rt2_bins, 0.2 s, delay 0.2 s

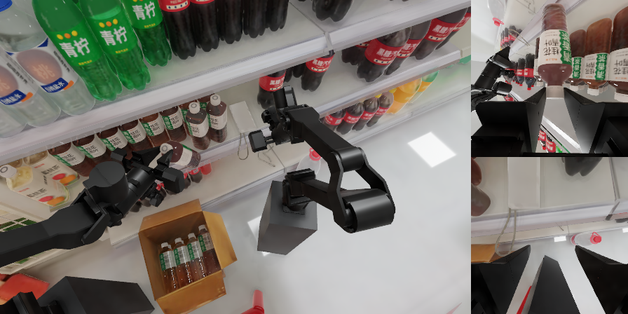R 210 -391 431, 41 -6 -91, -14 -99 0, 74. L 224 -58 570, 65 -72 -26, 74 68 -3, 25. Camera -142 -92 1083, 46 -21 -86, -42 -91 -1

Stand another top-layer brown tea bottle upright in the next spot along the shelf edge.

0 128 128 128 128 128 128 36 130 129 132 126 125 128 198
